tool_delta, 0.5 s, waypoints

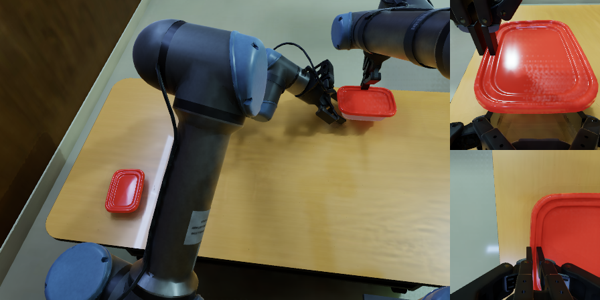R 381 685 727, 0 100 -1, -14 0 -99, 8. L 318 746 678, 80 59 -11, -14 0 -99, 88. Camera 760, -5 81 59, 100 7 0

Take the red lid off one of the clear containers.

R502500500500500500493 L501500503501500499487
